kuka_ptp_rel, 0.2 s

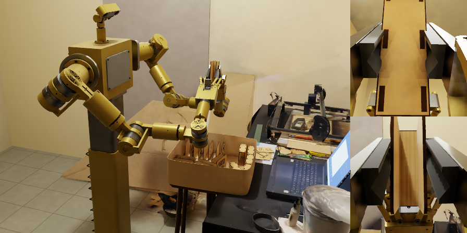R joints -48 93 106 -51 97 91 -88, 491 53 471, -10 93 36, 99 11 0, 28. L joints 44 97 -105 -48 -127 79 101, 486 106 476, 6 -60 80, -99 -10 0, 28. Camera 936 -1677 903, -32 88 -34, 94 34 0

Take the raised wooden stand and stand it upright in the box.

R: GRIP(19.8)
L: PTP_REL {A1 -0.01, A2 -0.01, A3 -0.02, A4 0.00, A5 0.04, A6 0.02, A7 -0.18}
L: GRIP(55.7)
